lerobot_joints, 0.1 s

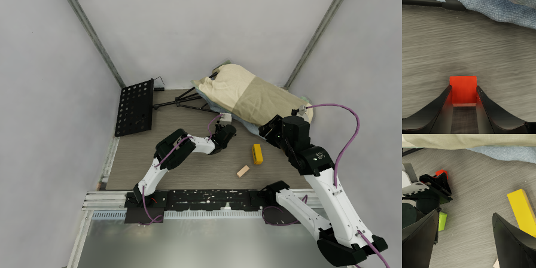R joints 18 43 55 -47 17 45, 236 -252 256, 84 -2 -54, -32 -83 -47, 59. L joints -56 131 79 24 -45 -19, 400 -92 32, 93 -12 -35, -14 -99 -3, 24. Camera -110 12 854, 49 2 -87, -1 -100 -3
{"right_j1.pos": 18.3, "right_j2.pos": 42.6, "right_j3.pos": 55.2, "right_j4.pos": -46.6, "right_j5.pos": 16.7, "right_j6.pos": 44.5, "right_grip.pos": 68, "left_j1.pos": -56.2, "left_j2.pos": 131.3, "left_j3.pos": 78.7, "left_j4.pos": 24.4, "left_j5.pos": -44.8, "left_j6.pos": -19.1, "left_grip.pos": 28}

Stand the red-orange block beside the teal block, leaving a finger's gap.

{"right_j1.pos": 26.6, "right_j2.pos": 49.8, "right_j3.pos": 56.7, "right_j4.pos": -49.7, "right_j5.pos": 24.3, "right_j6.pos": 55.3, "right_grip.pos": 67, "left_j1.pos": -56.2, "left_j2.pos": 118.6, "left_j3.pos": 66.9, "left_j4.pos": 25.9, "left_j5.pos": -43.5, "left_j6.pos": -18.2, "left_grip.pos": 0}
